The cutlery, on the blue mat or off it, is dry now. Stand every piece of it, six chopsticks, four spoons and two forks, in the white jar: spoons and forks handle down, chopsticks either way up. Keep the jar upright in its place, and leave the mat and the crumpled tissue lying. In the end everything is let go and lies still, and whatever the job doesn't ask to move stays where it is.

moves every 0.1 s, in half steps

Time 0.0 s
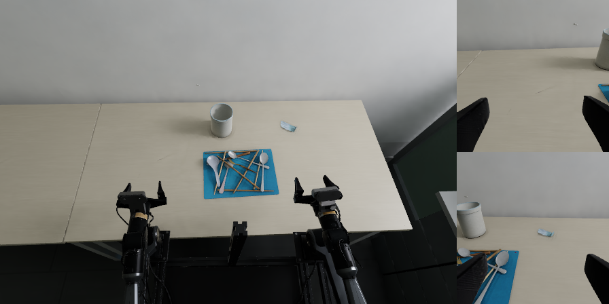C560 R578708342491520598600502509100 L428716339491528596600504508100

L498490527490500500500
L496480556480500499500
L495464576476500498500
L514452581479504491500
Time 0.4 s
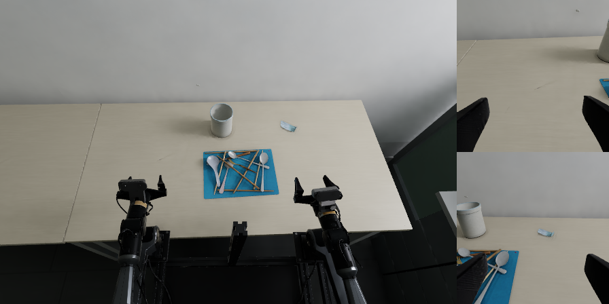C560 R578708342491520598600502509100 L428715345492539592600504507100

L532456578478508482500
L529472553484506484500
L544482541484508482500
L558492537477510478500
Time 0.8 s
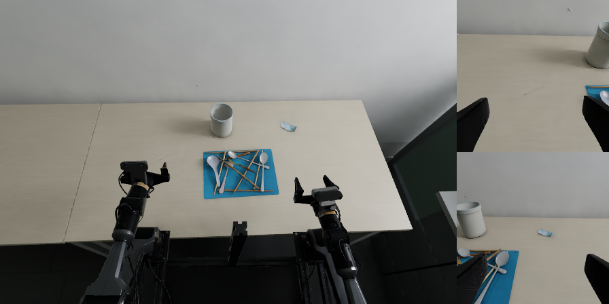C560 R578708342491520598600502509100 L434709356501550587600495501100

L553494530480508481500
L558494530480508481500
L568496530475508480500
L567498529477508481500
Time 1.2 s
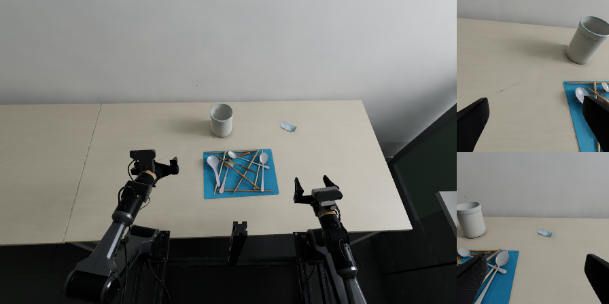C560 R578708342491520598600502509100 L442708360511558581599485497100

L572500526476506483500
L579504521474506481500
L582504520473506483500
R498502512491500498500 L584508515473506486500
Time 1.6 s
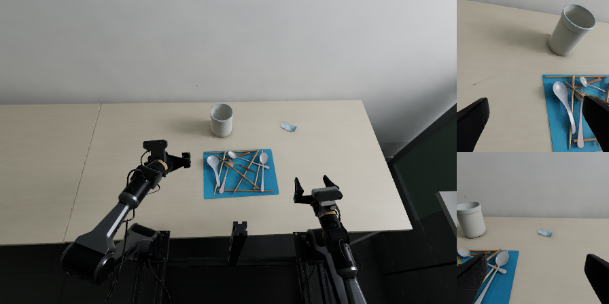C560 R578708342491520598600502509100 L454708364520567572597476495100

R498502522483500499500 L588510510472506487500
R497498529478500498500 L590514507470504486500
R496488533478500498500 L591514502472504487500
R495488535480500496500 L591516497472504490500
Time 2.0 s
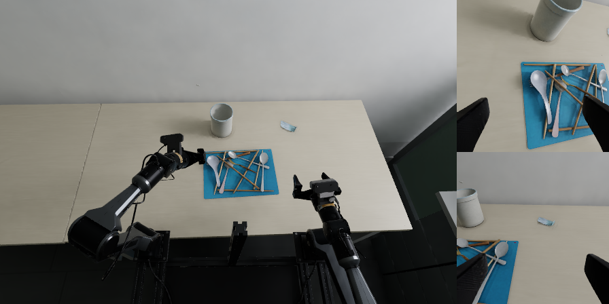C560 R577709346491534594600502509100 L471711366528577558595469495100

R495490535477500497500 L589518493474504491500
R483490533480494496500 L589520490472504493500
R471486533484488497500 L588522484473504496500
R466482529490484497500 L582522482474504497500
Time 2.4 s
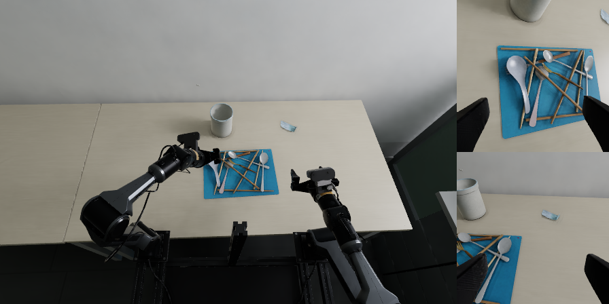C560 R574708351488544589599501512100 L485714365532583546594466497100

R474486522494488498500 L560516484481502498500
R478482521497490497500 L548514485484500497500
R479480522500490500500 L544514484486500499500
R478476523503490500500 L541514485487500500500
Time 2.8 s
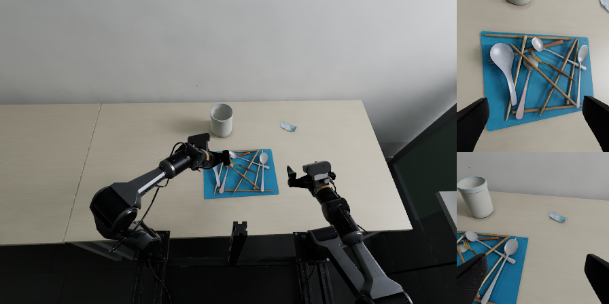C560 R571706354484546587598500518100 L493716363533586539594465498100

R479478522503490500500 L535512485487500500500
R482476522506492499500 L531510487490500500500
R486476520506494499500 L527508489490500500500
R488478518506494502500 L523508491493500499500
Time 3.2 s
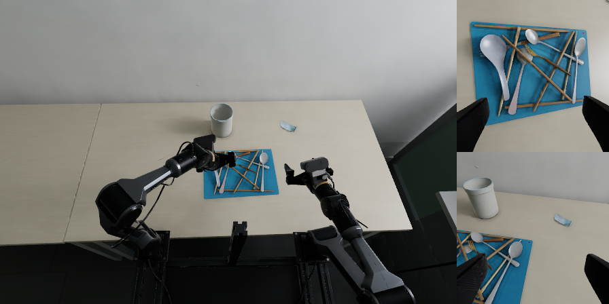C560 R568704356481546587598500522100 L497718361533587536594465499100

R489478517506494502500 L520506491493500499500
R489478517506494502500 L520506491493500499500
R490478518506496499500 L522506492493500499500
R494482516 L516506493493500499500
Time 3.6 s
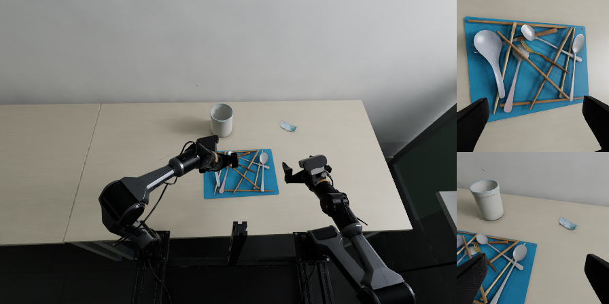C560 R566703357478545586597500525100 L499718360533588534594465499100

R497486513 L511504493
R500486510 L507502495
R501488508 L507502495
R501488508 L505502497
R501488508 L505502497
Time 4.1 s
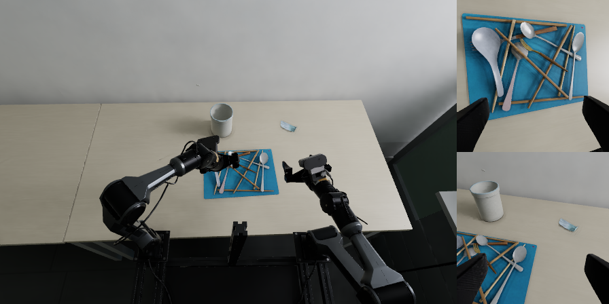C560 R566702358478545587597500525100 L500719360533589532594465500100

R499490507 L505502497
R501494506 L504502498
R500496503
hold
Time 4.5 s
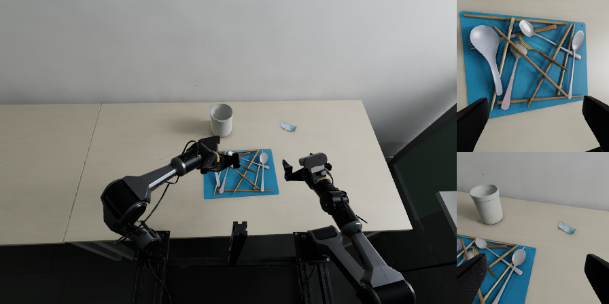C560 R566701359478544587597500525100 L500719360533589532594465500100

hold
hold
hold
L510506510490488500460
L518512522480478496460
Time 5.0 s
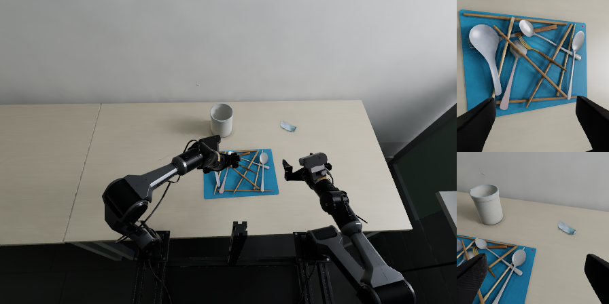C560 R566701359478543587597499525100 L502719360533590530593465504076

L524518530471470494460
L525522533469466493460
L522524533468464495469
L522526533468464495486
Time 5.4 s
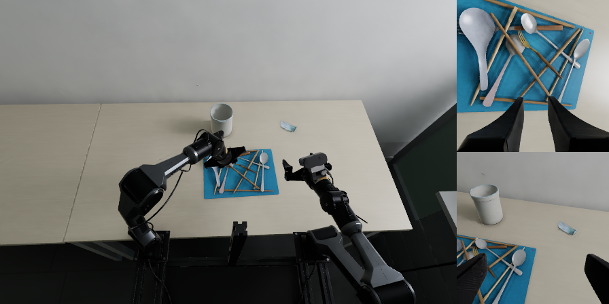C560 R566701359478543587597499525100 L506723365531592522590464523025

L520526532467464493500
L520528532467464493500
L520528532467466493500
L521530531465466495500
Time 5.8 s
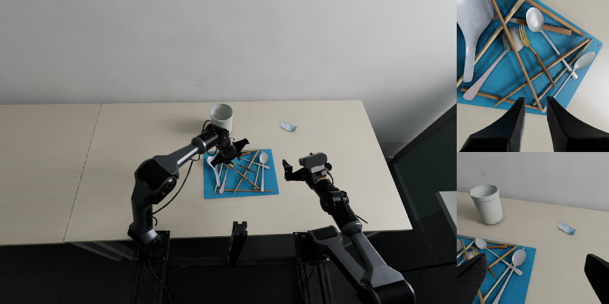C560 R566701359478543587597499525100 L512728371531594509581468549023

L520532529465466495500
L518534528465466495500
L516536528465466495500
L514536527464468496500
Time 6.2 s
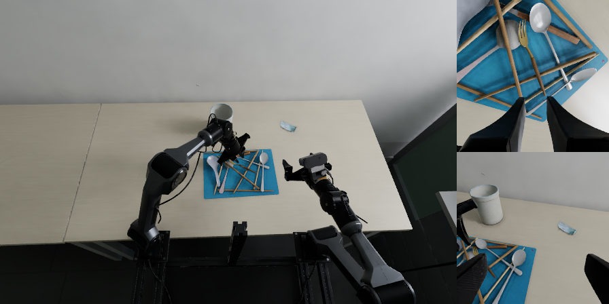C560 R566701359478543587597499525100 L516734375533594499571476566023

L512540526464468496500
L511540522466470498500
L506530515476478498500
L501526508482482500500
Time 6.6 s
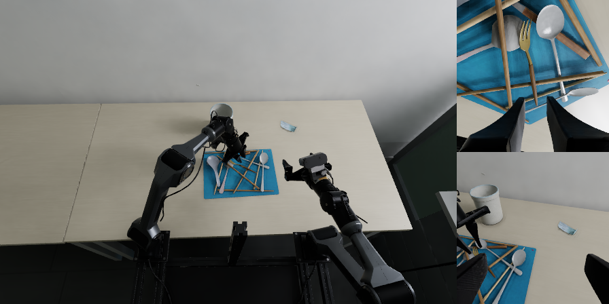C560 R566701359478543587597499525100 L518741379536593487559488580023

L498524506487486500500
L496522505489486501500
L496522505490488502500
L495518506493490502500
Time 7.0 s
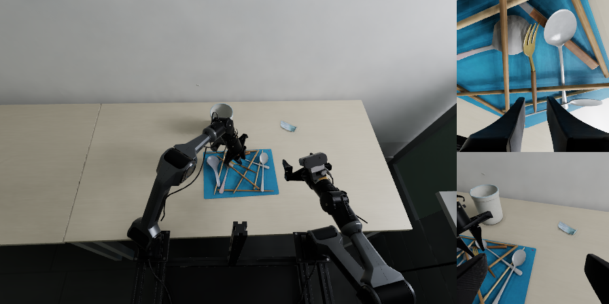C560 R566701359478543587597499525100 L519746379536592483553495585023

L495516506494492501500
L495514506494492501500
L496514507494490501500
L496510507494492501500
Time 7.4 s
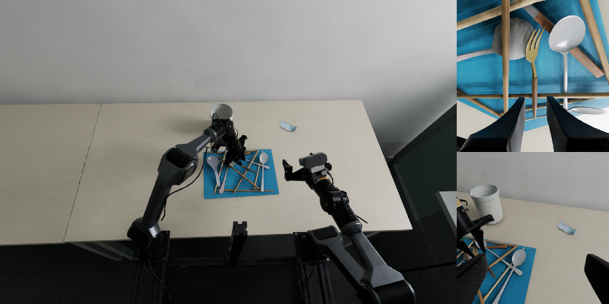C560 R566701359478543587597499525100 L519748379535592482551498586023

L496506507497494500500
L495500506
L495498503
L495498503
L495498503
L495498503
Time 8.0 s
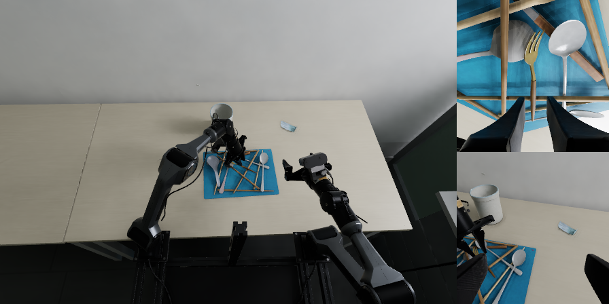C560 R566701359478544587597499525100 L519749380536592481549499587023

L496498502
hold
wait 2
L500514497500496500500
L500526497500492500500
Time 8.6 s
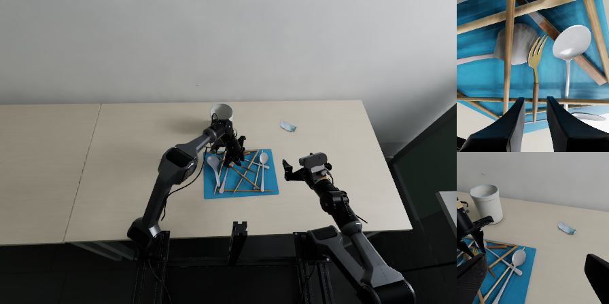C560 R566701359478543587597499525100 L518750379535592481548500588023

L502530501500490500500
L503526505501492498500
L503524505
L503526503
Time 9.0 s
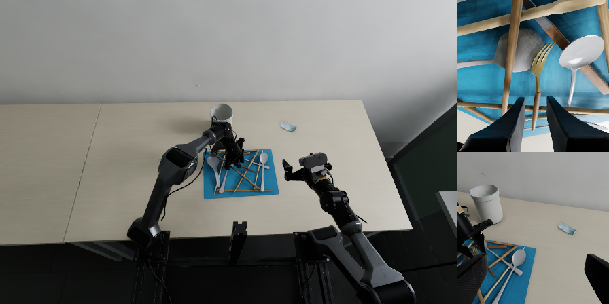C560 R566701359478544587597499525100 L518753379536591482545500590023

L500528503
L500530503
L500530503
L500528503
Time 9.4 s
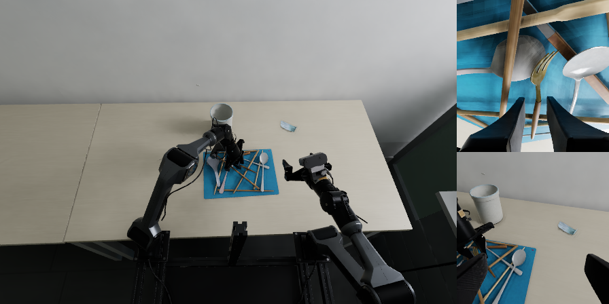C560 R566701359478544587597499525100 L518757379536591482543501590023

L500520503
L500514503
L500510503
L500510503
L500510503
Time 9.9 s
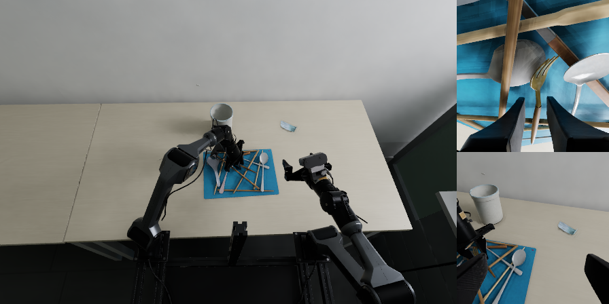C560 R566701359478544587597499525100 L518758379536591482544501590023

L500508503
L500506500
L500502500
hold
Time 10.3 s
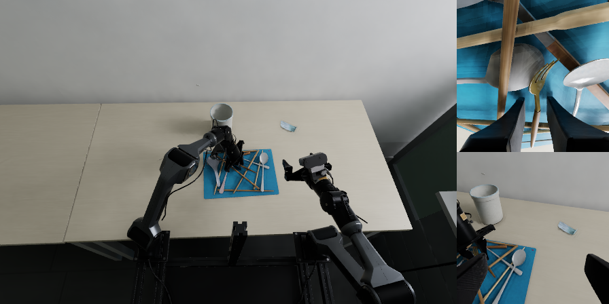C560 R566701359478544587597499525100 L518759379536591482544500590023

hold
L500500500500500500477
L500500500500500500477
L500498500500500500491
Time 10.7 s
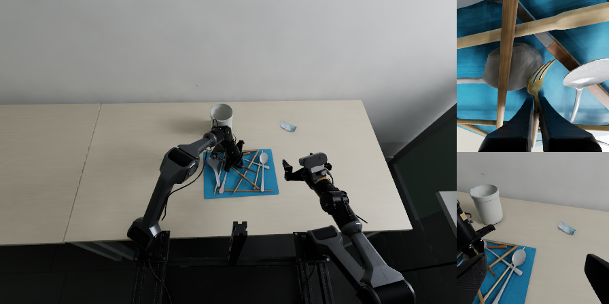C560 R566701359478544587597499525100 L518759379536591482544500590006

L500498500500500500495
L500478500500500500495
L500460500500500500495
L502418501504500498495
L500378503507500495495
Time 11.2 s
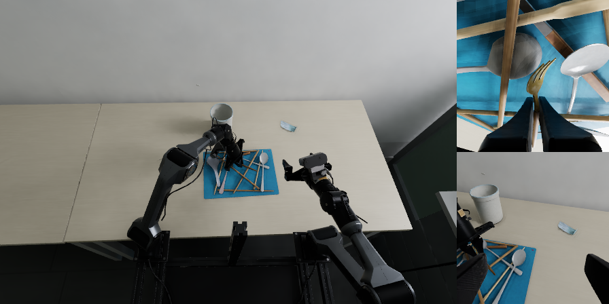C560 R566701359478544587597499525100 L518756379537591482544500590006

L500400503505500497495
L499440502
L494478501
L493490499
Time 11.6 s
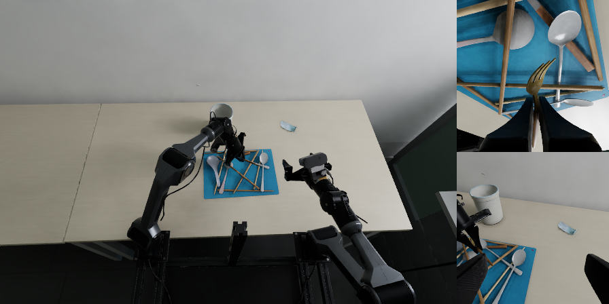C560 R566701359478544587597499525100 L519744380539591484543497590006

L493490499
L496490502
L499492502
L499492502
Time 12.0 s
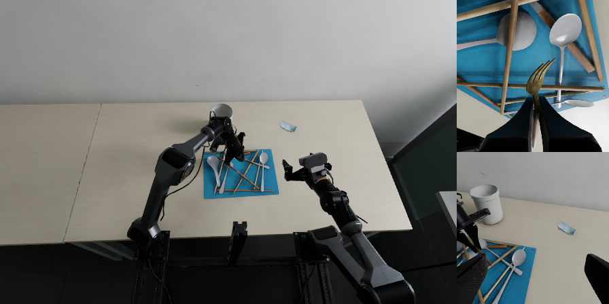C560 R566701359478544587597499525100 L519743380538591484544497590006

L500496500
hold
hold
hold
L498472506512512495495
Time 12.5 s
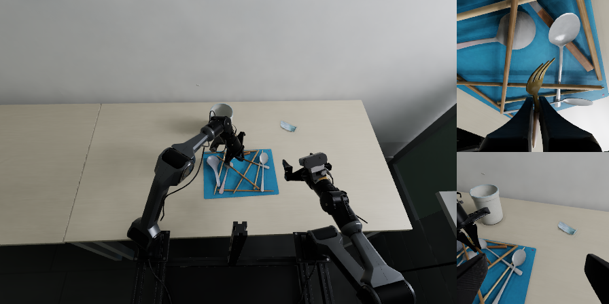C560 R566701359478544587597499525100 L519743380539591485544497590006

L497444510523522491495
L490438525535530492495
L484448536539530493495
L479464548541530497495
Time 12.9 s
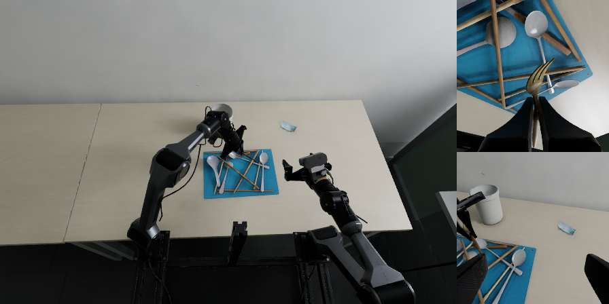C560 R566701359478544587597499525100 L517733383541591494556481581006

L477470553543530501495
L477472559544530503495
L478468562547530502495
L476464563549528504495
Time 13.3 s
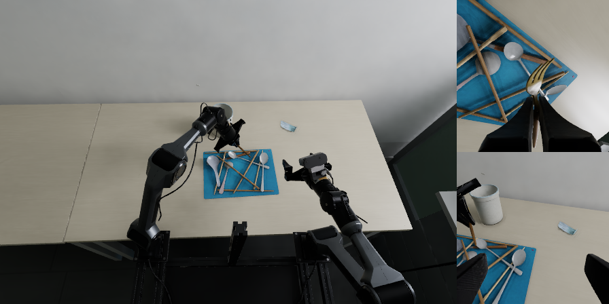C560 R566701359478544587597499525100 L512728391539592507569466564006

L476462563547528505495
L475462562548528508495
L475462562546530510495
L474460564548530511495
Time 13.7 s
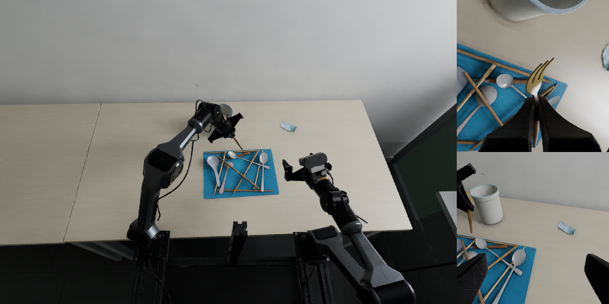C560 R566701359478544587597499525100 L508723400537590522579457544006

L474456564547528512495
L473454561545528514495
L473452561547528515495
L475450559547528515495
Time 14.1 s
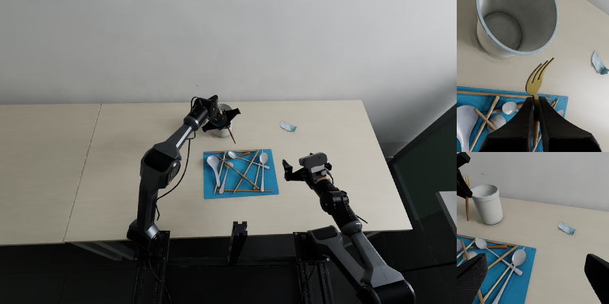C560 R566701359478544587597499525100 L503717408535587535587456521006

L476448561546528517495
L476448561546528520495
L477446559546528520495
L480446559545526521495
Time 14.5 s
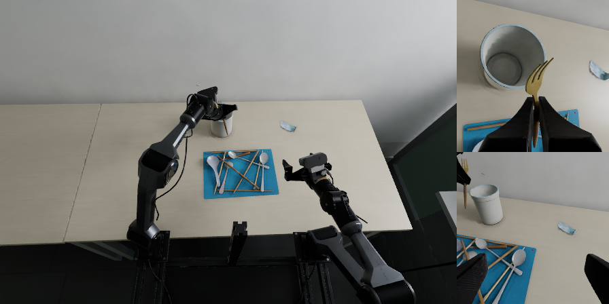C560 R566701359478544587597499525100 L498711416532581548593464498006

L482444560545526521495
L486446561545526524495
L489452564544528526495
L507468576542530524495
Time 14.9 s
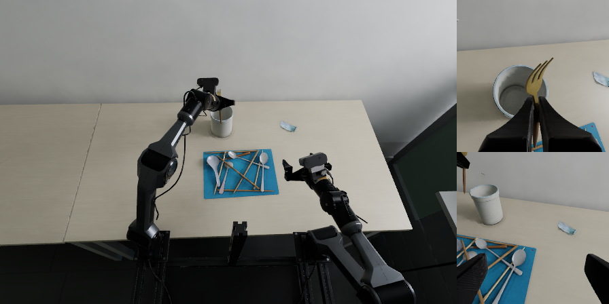C560 R566701359478544587597499525100 L496702425531573561595478478006

L523488586538530523495
L524502566526522516495
L521534551514514511495
L518558544506508508495
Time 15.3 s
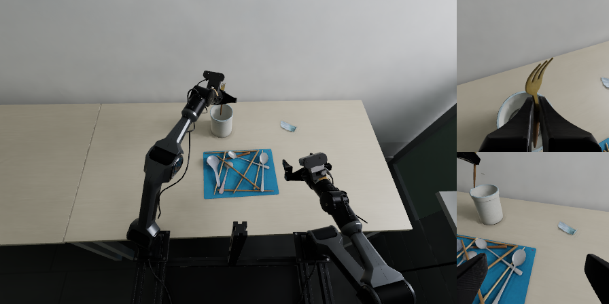C560 R566701359478544587597499525100 L498702434532569565593489466006

L518568544504506508495
L515580535499506507495
L512586523496504507495
L509582515495504506495
